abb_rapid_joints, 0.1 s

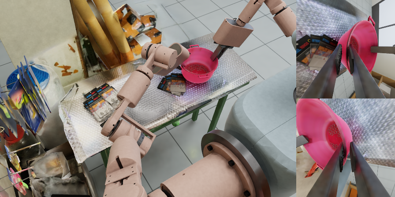R joints -48 63 76 -85 59 108 33, 502 -282 103, 8 41 -91, -18 -89 -42, 11. L joints -134 -109 148 -63 -37 60 -55, 538 -123 106, 21 -64 -74, -16 -77 62, 13. Camera -88 414 959, 51 -31 -80, -51 -86 0
T_ROB_R: MoveAbsJ [-47.7,63.0,75.6,-84.6,58.7,108.1,33.4], vmax, fine, tool0;
T_ROB_R: g_MoveTo 10.9;
T_ROB_L: MoveAbsJ [-134.4,-108.6,148.5,-63.4,-36.7,59.9,-55.4], vmax, fine, tool0;
T_ROB_L: g_MoveTo 13.1;

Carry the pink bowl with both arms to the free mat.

T_ROB_R: MoveAbsJ [-48.3,61.6,76.4,-84.2,59.5,107.8,32.0], vmax, fine, tool0;
T_ROB_R: g_MoveTo 5.1;
T_ROB_L: MoveAbsJ [-134.9,-110.6,148.8,-60.3,-36.1,58.6,-55.1], vmax, fine, tool0;
T_ROB_L: g_MoveTo 8.0;
